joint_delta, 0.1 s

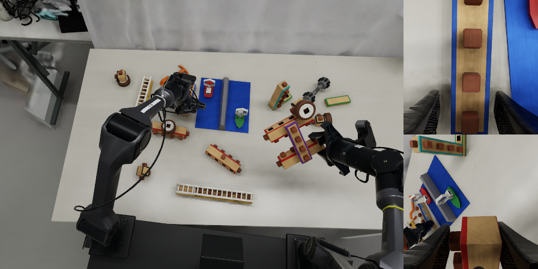R joints -17 70 -45 41 52 9, 290 -272 218, 53 37 -76, -54 -55 -64, 43. L joints -21 132 -94 4 44 -15, 464 137 26, 24 -3 -97, -14 -99 0, 52. Camera -38 35 950, 39 3 -92, 11 -99 2

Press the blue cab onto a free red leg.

R500500500500500500457 L500508491497491499499
